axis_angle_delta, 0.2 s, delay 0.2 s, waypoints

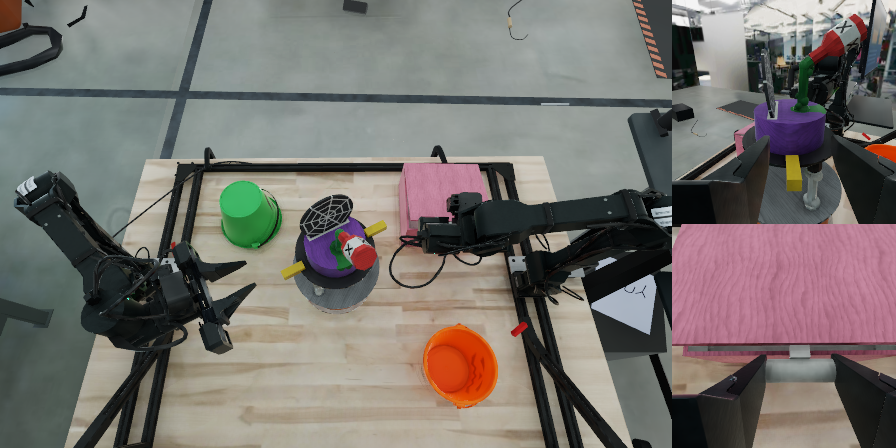R 101 -255 155, 54 -2 -84, -4 -100 0, 40. L -68 166 344, 46 -89 0, -89 -46 0, 39. Camera -254 5 919, 44 1 -90, -1 -100 -2

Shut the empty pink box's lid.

right position: -0.4 0.0 -2.0; rotation: 0.02 1.00 0.02 1.3; gripper: 0.0
left position: 0.0 0.0 0.0; rotation: -0.75 -0.42 -0.51 0.3; gripper: 4.0
